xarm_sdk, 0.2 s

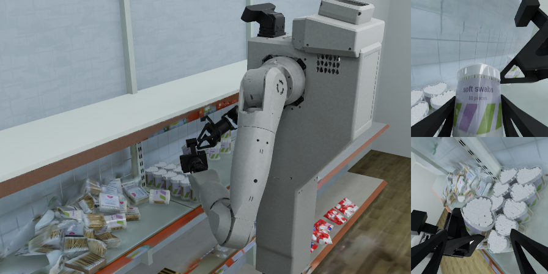R 439 -56 194, 37 82 -43, 44 -57 -69, 87. L 445 -3 156, 73 -68 0, -68 -72 13, 58. Camera -678 1473 913, 54 -77 -34, -81 -58 0
right.set_servo_cartesian([438.6, -55.6, 193.6, -122.1, -35.2, -4.6])
right.set_gripper_position(822)
left.set_servo_cartesian([445.3, -2.8, 155.8, 88.8, -82.3, 48.0])
left.set_gripper_position(551)

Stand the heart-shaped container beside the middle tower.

right.set_servo_cartesian([450.4, -29.4, 180.5, -121.5, -35.1, -5.0])
right.set_gripper_position(729)
left.set_servo_cartesian([445.5, -3.8, 156.2, 90.0, -82.2, 46.9])
left.set_gripper_position(504)
